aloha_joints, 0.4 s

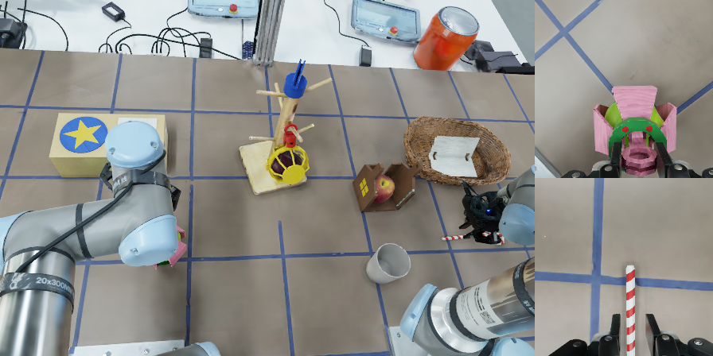R joints 47 -90 139 -139 -89 -137, 353 -516 51, 0 0 -100, 100 7 0, 25. L joints -79 -67 -133 -70 90 -41, 320 299 185, -1 -1 -100, 79 -61 0, 31. Camera 1 199 954, 49 -16 -86, -8 -99 14
[-1.381, -1.164, -2.314, -1.219, 1.577, -0.722, 0.36, 0.821, -1.579, 2.418, -2.422, -1.550, -2.383, 0.29]

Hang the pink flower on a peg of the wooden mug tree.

[-1.429, -1.242, -2.190, -1.263, 1.575, -0.513, 0.01, 0.821, -1.579, 2.418, -2.422, -1.550, -2.383, 0.29]
